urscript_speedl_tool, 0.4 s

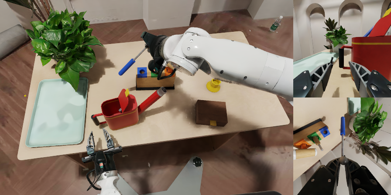R 13 514 500, -38 63 68, -76 -63 15, 7. L -191 736 245, -29 0 96, 96 0 29, 41. Camera 817, 0 88 48, 100 0 0

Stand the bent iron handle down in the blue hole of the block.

speedl(in_tool([-0.015, 0.047, 0.029, 0.50, -0.28, -0.98]), a=5) # right
rq_move(255) # right
speedl(in_tool([0.000, 0.000, 0.000, 0.00, 0.00, 0.00]), a=5) # left
rq_move(128) # left
